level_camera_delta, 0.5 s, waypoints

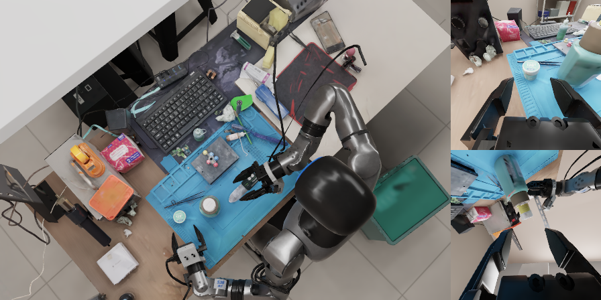R 44 1041 114, -84 34 -43, 29 -39 -87, 53. L -115 1157 0, -33 35 87, 93 0 36, 60. Camera 1201, 0 98 21, 100 0 0

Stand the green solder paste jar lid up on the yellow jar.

R501502501500501499501 L482519552501499499499
